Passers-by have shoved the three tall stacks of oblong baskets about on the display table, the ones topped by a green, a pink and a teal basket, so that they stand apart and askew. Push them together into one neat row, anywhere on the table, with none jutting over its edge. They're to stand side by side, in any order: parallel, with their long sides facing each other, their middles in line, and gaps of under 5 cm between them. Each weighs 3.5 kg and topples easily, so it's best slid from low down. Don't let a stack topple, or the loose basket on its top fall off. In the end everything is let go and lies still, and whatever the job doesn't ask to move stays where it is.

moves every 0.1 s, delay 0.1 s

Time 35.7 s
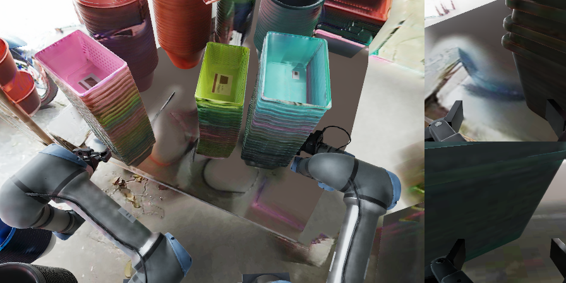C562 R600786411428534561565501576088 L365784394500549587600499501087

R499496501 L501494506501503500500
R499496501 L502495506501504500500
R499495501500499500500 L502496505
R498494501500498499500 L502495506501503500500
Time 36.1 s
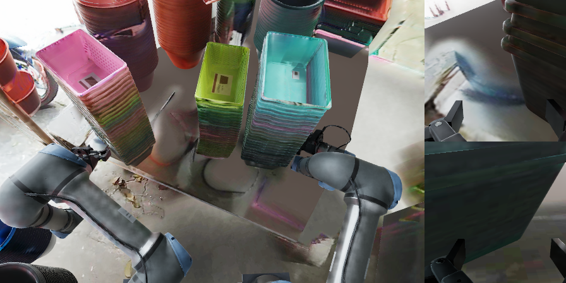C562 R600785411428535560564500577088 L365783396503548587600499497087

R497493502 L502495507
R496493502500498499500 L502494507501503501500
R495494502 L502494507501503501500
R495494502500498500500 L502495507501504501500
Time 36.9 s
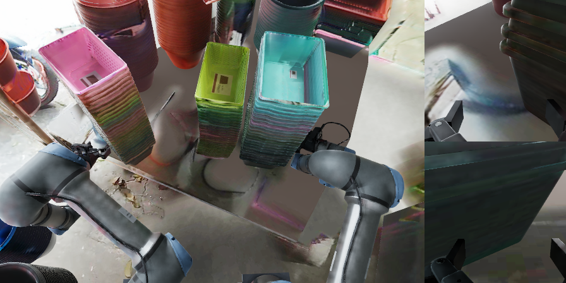C562 R598783412426536557561500579088 L366781399508548587600499491087

R497496501 L503495507501503500500
R498497501 L504495507501503500500
R498497501 L503495507501504500500
R498497501 L504495506501503500500
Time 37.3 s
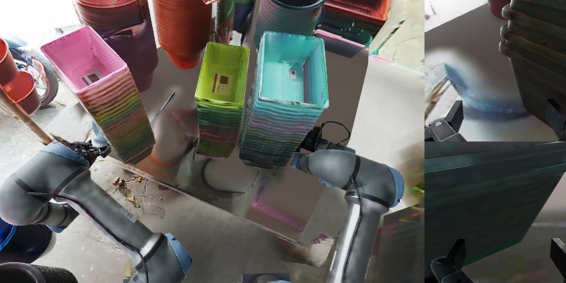C562 R597783412426537556561500579088 L367781401511548587599499488087

R498497501 L504495507501503500500
R498497501 L504495507501503500500
R498497501 L504496507501504500500
R498497501 L504496507501503500500
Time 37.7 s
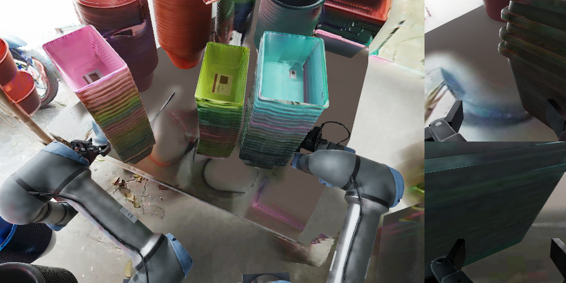C562 R597783412426536556561500579088 L367780402514547587599499485087

R498497501 L504496507501503500500
R498497501 L504496507500503500500
R498497501 L504497506500503500500
R499497501 L505497506500503500500
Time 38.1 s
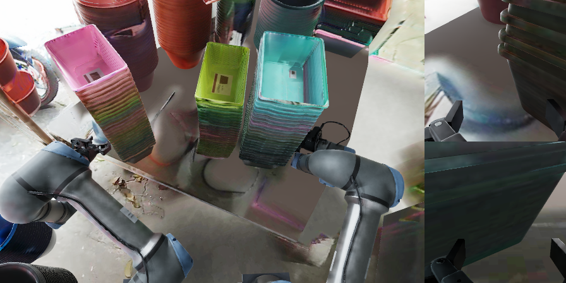C562 R597783412426536556561500579088 L368779404517547587598499482087

R499497501 L505496506501503500500
R498497501 L505497506501503500500
R498497501 L505496507501503500500
R499497501 L505497507501503500500
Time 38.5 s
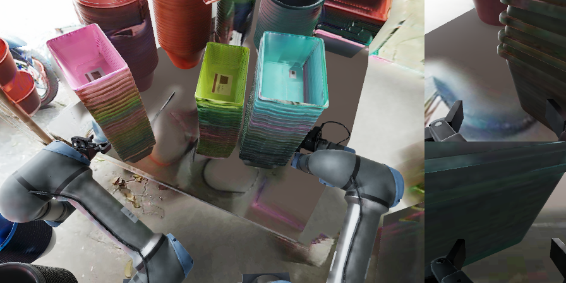C562 R597783412426536556561500580088 L369779406519547586598499479087

R499497501 L505498506501503500500
R499497501 L506498506501503500500
R499497501 L506498505500503500500
R499497501 L506499505500503500500
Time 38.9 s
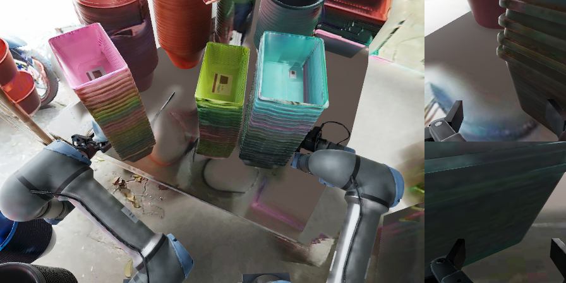C562 R597783412426536556561500580088 L369778408521546586597500476087

R499497501 L506498506500504500500
R499497501 L505498505
R499497501 L504499503
R499497501 L504499502
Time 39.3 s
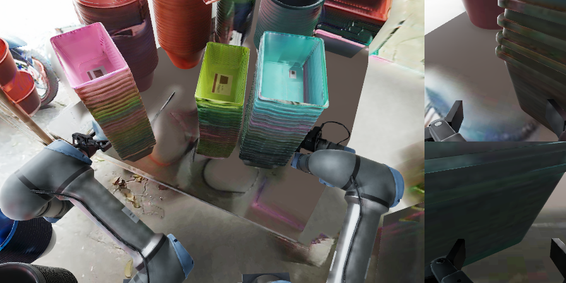C562 R597783412426536556561500580088 L370778409524547585596500473087

R499497501 L504499502
R499497501 L504499501
R499497501 L503499501
R499497501 L503499501
R499497501 L503499501
R499497501 L503499501
R499497501 L503499501
R499497501 L503499501
R499497501 L503499501
R499497501 L503499501
R503498500 L502505500
R507500500 L500511499
R512498499 L502521501
R500500500 L500500500
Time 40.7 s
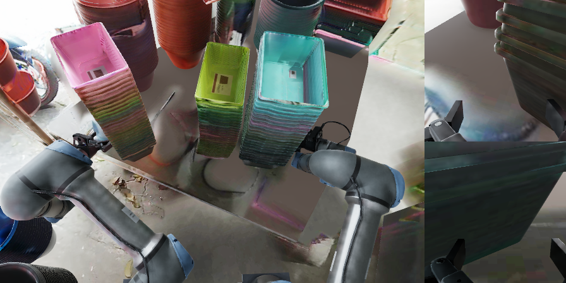C562 R599782412426536556560500580088 L370779409524546585596500473087

R500500500 L500500500
R499499501 L499488499
R504501500
hold
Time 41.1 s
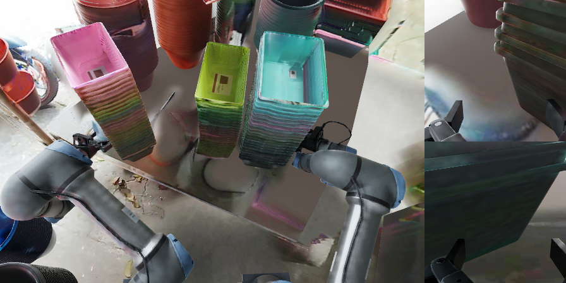C562 R599782412426536556560500580088 L371779409525546585596500472087

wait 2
R506499499 L498505499
R512497498 L497511498
R529492496 L499519499
R541487495 L503524501
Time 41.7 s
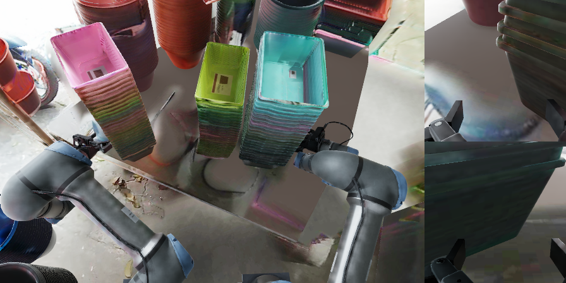C562 R602782411426536556560500580088 L370782408525546585596500472087

R550484494 L505524503
R548485493 L506522503
R537488495 L505515503
R525491497 L504510502
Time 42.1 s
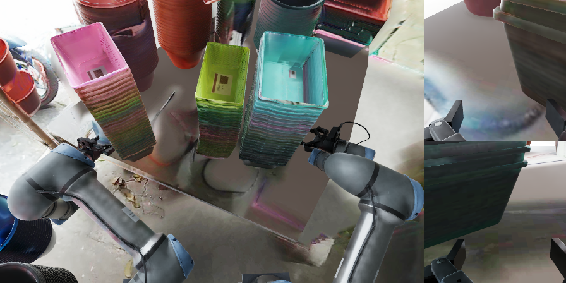C562 R618778409426536556560500580088 L371790409525546585596500472087

R511495499 L503503502
R505496500 L502499501
R501497501 L502497501
R501498501 L501496501
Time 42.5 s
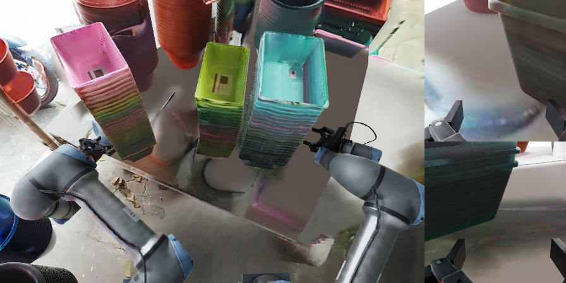C562 R622777408426536556560500580088 L372791410525546585596499472087

R501498501 L501495502
R501498500 L501495502
L501495501
L500494501
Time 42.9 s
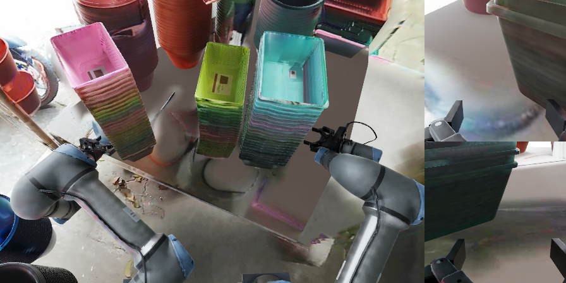C562 R622776408426536556560500580088 L373791410525546585596499472087

L501494502501501500500
L501494503
L501495503
L501495502501501500500
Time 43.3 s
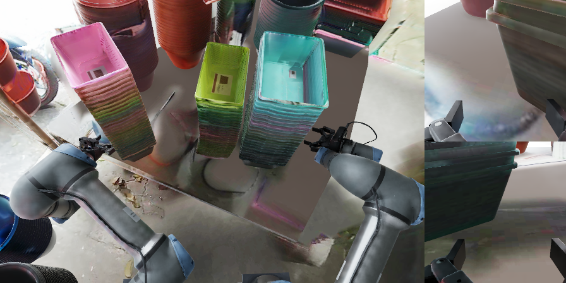C562 R622776408426536556560500580088 L373789410525546585596499472087

L502495503501502500500
L503494504
L503494505501503500500
L503494505
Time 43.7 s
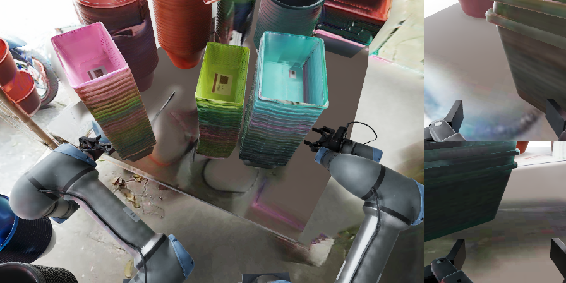C562 R622776408426536556560500580088 L373789411527546585595499470087

L504494506501503500500
L504494505
L504493505500503500500
L504493505
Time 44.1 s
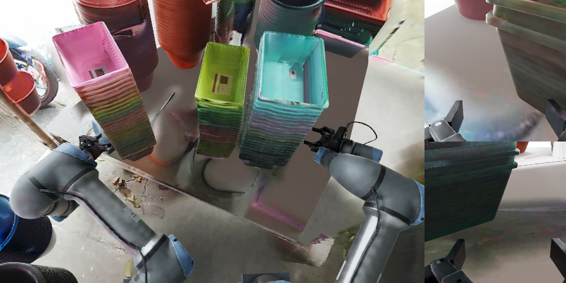C562 R622776408426536556560500580088 L374788412529545584595499468087

L504493505501503501500
L504494505
L504494505501503500500
L505495505
